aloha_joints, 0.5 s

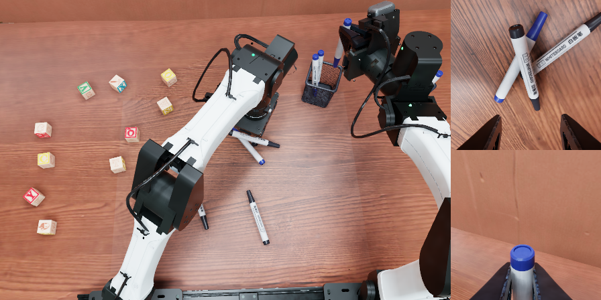R joints -2 95 62 18 -25 -4, 505 -206 266, 90 37 -24, 38 -93 -3, 14. L joints -36 134 125 -79 -1 -99, 378 -19 120, 5 -1 -100, 89 -45 5, 40. Camera 29 32 896, 35 2 -94, -3 -100 -3
[-0.623, 2.333, 2.183, -1.379, -0.019, -1.728, 0.40, -0.035, 1.664, 1.090, 0.310, -0.435, -0.078, 0.13]

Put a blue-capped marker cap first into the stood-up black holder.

[-0.651, 2.423, 2.182, -1.335, 0.017, -1.857, 0.41, -0.034, 1.718, 1.041, 0.398, -0.434, -0.117, 0.00]
